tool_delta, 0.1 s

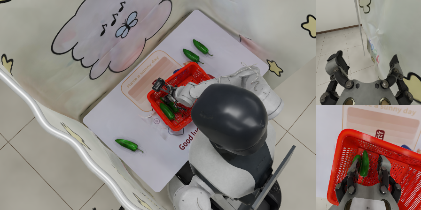R 45 1507 468, -43 86 27, 53 -1 85, 55. L -203 1266 -62, -45 27 85, 89 -1 47, 121. Camera 1608, 0 97 26, 100 0 0

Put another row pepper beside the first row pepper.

R483500524497499507501
